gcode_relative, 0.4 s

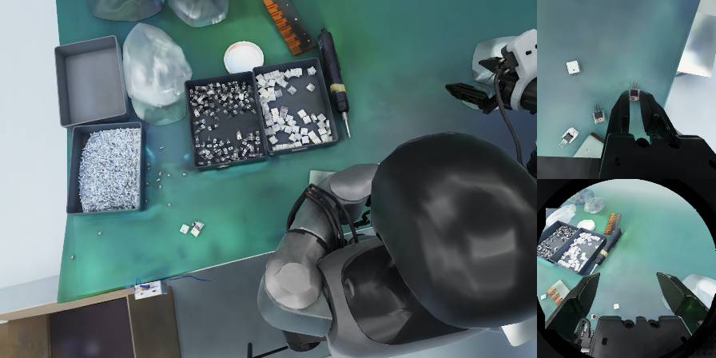R 309 -260 207, 72 37 -59, 41 -91 -6, 82. L 153 -228 23, 13 -50 -86, -94 -33 5, 14. Camera 38 160 756, 26 -5 -96, -19 -98 0

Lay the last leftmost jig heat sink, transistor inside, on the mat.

T2 G91 G1 X0.3 Y-0.7 Z-4.9 A0.3 B0.1 C-0.5 S7.5
